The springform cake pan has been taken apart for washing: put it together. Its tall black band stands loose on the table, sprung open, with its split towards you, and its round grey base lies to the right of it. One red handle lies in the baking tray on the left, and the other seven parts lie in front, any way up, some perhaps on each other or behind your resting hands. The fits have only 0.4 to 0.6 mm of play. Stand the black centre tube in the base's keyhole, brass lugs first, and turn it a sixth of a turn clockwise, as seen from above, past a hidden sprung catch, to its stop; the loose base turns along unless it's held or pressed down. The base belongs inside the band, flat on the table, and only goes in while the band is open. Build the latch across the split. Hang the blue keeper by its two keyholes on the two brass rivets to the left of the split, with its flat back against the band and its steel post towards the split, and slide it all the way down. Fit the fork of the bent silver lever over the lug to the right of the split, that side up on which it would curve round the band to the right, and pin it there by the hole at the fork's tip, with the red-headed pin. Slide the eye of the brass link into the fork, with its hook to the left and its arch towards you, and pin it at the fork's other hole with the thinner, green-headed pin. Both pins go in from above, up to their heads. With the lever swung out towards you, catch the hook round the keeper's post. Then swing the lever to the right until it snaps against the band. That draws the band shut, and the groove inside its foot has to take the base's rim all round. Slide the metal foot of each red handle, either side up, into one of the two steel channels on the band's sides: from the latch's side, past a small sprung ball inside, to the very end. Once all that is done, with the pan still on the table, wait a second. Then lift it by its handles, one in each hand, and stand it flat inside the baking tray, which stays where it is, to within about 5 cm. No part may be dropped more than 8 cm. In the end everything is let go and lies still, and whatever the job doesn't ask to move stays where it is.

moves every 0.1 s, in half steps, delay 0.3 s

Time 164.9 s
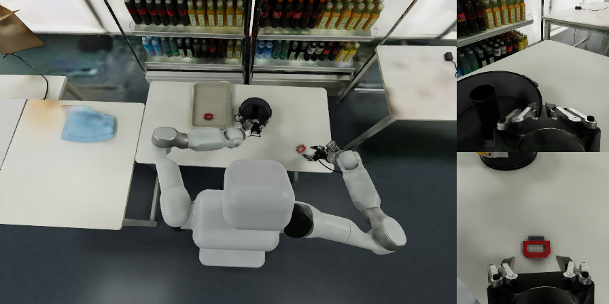C571 R609816359464582544579501562072e637724239 L551806403566551555564500423016e420733343

L506494500502500498490
L504496500502500498493
L504496500502500498494
L504496500500500498494
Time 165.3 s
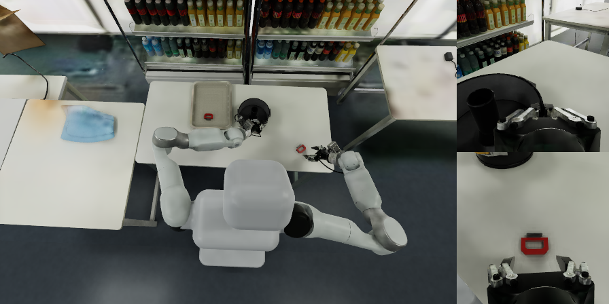C571 R610816358464582544579501562072e637723239 L552806404566551555564500423008e420733343

L504496500
L504496500
L504496500
L504496500
L504496500
L504496500
L504496500
L504496500
L502496500
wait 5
R489514515500502498500
R479524525
R479522515
R486520511500500500500
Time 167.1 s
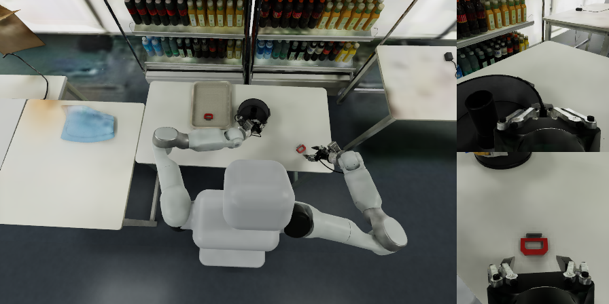C571 R610817359464582545579501561072e637722240 L552806404566551555564500423007e420734343

R489520513
R488520511
R492516508498502500500
R496510504
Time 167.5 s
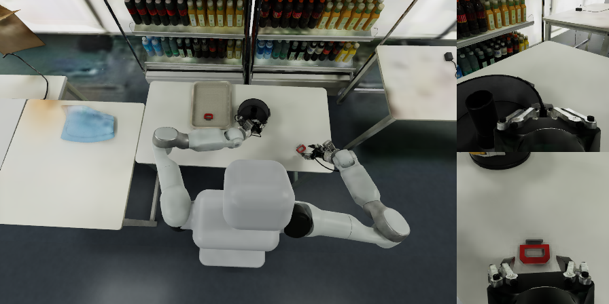C571 R606820363465582546579500561072e639718247 L552806404566551555564500423007e420734343

R496510502
R496514504
R496516502
R496516502
